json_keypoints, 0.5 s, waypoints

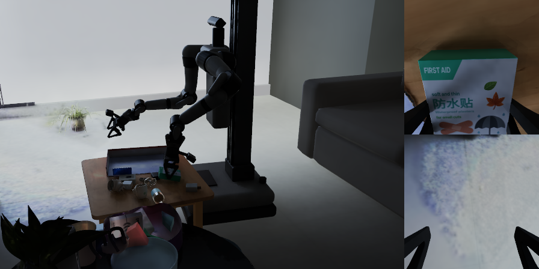R 599 -281 37, 76 -14 -64, 0 -98 22, 89. L 346 333 29, 17 -1 -99, 13 99 2, 65. Base. Camera 577 1971 820, -22 -91 -34, -97 23 0
{"right": {"points": [508.7, -264.2, 113.4, 599.5, -227.8, 25.0, 599.5, -334.4, 48.6]}, "left": {"points": [325.7, 334.1, 147.2, 351.9, 375.4, 29.7, 340.9, 291.1, 28.3]}, "base": [0.0, 0.0, 0.000]}

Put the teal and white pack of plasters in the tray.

{"right": {"points": [508.1, -264.7, 113.4, 599.1, -228.3, 25.3, 599.1, -334.8, 48.8]}, "left": {"points": [329.5, 334.6, 189.2, 355.2, 368.4, 71.3, 346.2, 296.7, 71.0]}, "base": [-0.5, 0.0, 0.001]}
